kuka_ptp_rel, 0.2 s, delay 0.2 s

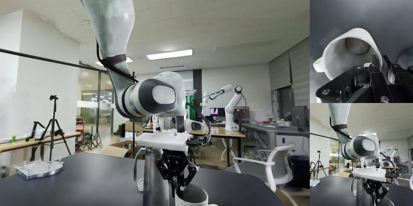R joints -10 21 -15 -135 4 156 -17, 460 -230 124, -2 -7 -100, 19 98 -7, 10. Camera 94 -330 352, 90 42 7, 43 -90 0

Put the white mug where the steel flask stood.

PTP_REL {A1 0.25, A2 0.09, A3 -0.21, A4 -0.02, A5 0.21, A6 0.08, A7 -0.12}
GRIP(0.0)
